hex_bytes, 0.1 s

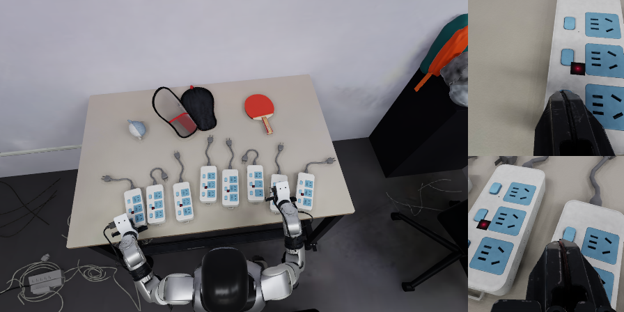R 163 1090 463, -19 52 83, 98 1 22, 0. L -423 1121 341, -33 58 74, 91 -1 41, 0. Camera 1164, -1 87 49, 100 1 0

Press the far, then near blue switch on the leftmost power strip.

800800800800800800FFF7F1801807801811804FFF
